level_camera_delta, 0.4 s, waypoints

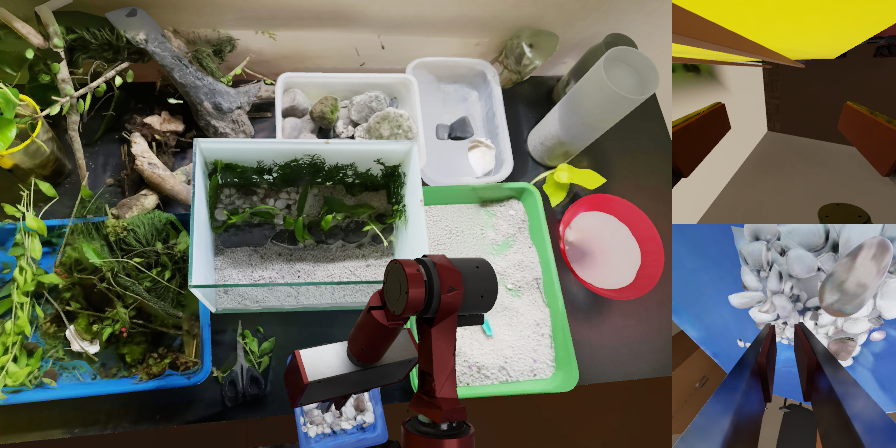R 65 721 -25, -17 90 -40, 94 27 20, 14. L -542 387 -122, -3 96 29, 9 29 -95, 92. Camera 780, 9 94 32, 99 -10 0

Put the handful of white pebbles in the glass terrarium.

R496523495500501500499 L500500500500500500500
